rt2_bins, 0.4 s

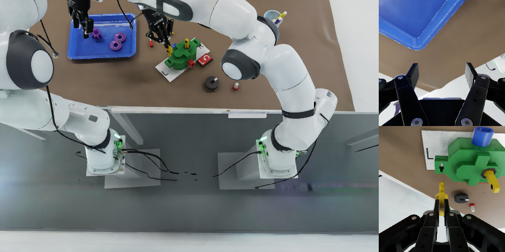R 347 103 176, -39 -33 -86, 69 -72 -3, 10. L 392 462 192, -28 31 -91, -74 -67 0, 68. Camera -281 14 1001, 31 -1 -95, 1 -100 1

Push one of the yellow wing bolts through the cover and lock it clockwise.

0 128 129 119 128 127 126 255 128 128 128 128 128 128 61
